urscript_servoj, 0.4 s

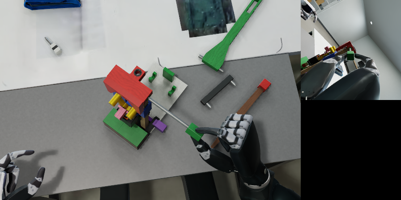R joints -11 -30 35 -32 -34 -3 -41, 317 -71 289, 50 86 14, 31 -33 89, 15, tips 19 95 171, 20 131 188, 2 93 123, -16 98 125, -34 101 121. L joints 16 39 -1 -23 -4 -14 8, 318 249 157, 46 -88 -8, 77 35 53, 35, tips 11 89 170, 14 144 182, 20 94 118, 37 92 111, 53 94 119. Camera 182 26 1018, 27 -3 -96, -11 -99 0
servoj([-0.1957, -0.5262, 0.6129, -0.5591, -0.5962, -0.0534, -0.7084]) # right
rq_move(212) # right
set_thumb([0.019, 0.095, 0.171]) # right
set_index([0.020, 0.131, 0.188]) # right
set_middle([0.002, 0.093, 0.123]) # right
set_ring([-0.016, 0.098, 0.125]) # right
set_little([-0.034, 0.101, 0.121]) # right
servoj([0.2779, 0.6827, -0.0096, -0.4076, -0.0709, -0.2381, 0.1349]) # left
rq_move(155) # left
set_thumb([0.011, 0.089, 0.170]) # left
set_index([0.014, 0.144, 0.182]) # left
set_middle([0.020, 0.094, 0.118]) # left
set_ring([0.037, 0.092, 0.111]) # left
set_little([0.053, 0.094, 0.119]) # left

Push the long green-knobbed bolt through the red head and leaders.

servoj([-0.2149, -0.5050, 0.6176, -0.5451, -0.5985, -0.0418, -0.6989]) # right
rq_move(255) # right
rq_move(142) # left
set_index([0.014, 0.143, 0.182]) # left
